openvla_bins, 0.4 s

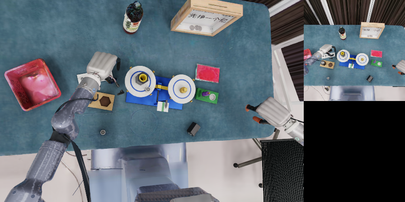R 417 55 872, -42 23 88, -69 -71 -14, 35, tips -14 95 125, -27 130 139, -29 76 89, -43 78 74, -58 79 61. L -136 -105 807, 42 25 87, 28 -95 14, 31, tips 6 94 121, 26 120 143, 23 80 76, 40 82 68, 57 81 60. Camera 894, 25 -5 -97

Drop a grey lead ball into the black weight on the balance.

128 128 128 128 128 128 97 128 128 128 128 128 128 128 128 128 128 128 128 128 128 128 109 124 149 137 105 128 68 128 128 128 128 128 128 128 128 128 128 128 128 128 128 128
